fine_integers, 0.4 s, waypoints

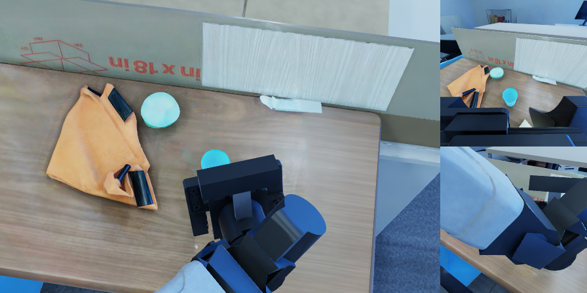R 310 -107 64, 84 34 -42, 38 -93 1, 74. Camera 43 -140 823, 40 7 -91, 17 -99 0
30953,-10739,6399,-24440,-4847,-15587,7400

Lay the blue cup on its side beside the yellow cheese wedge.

34925,-8183,2652,-23555,-6293,-14872,7400
